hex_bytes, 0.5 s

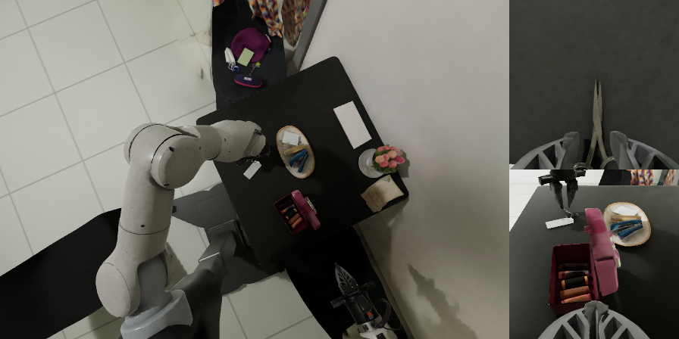R 283 735 -278, -37 50 78, 91 0 43, 0. L -18 909 135, -1 100 0, 50 0 86, 22. Camera 940, 1 100 7, 100 -1 0

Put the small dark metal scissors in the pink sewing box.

800800800800800800FFF7FC7FF8DE8067FA803FFF
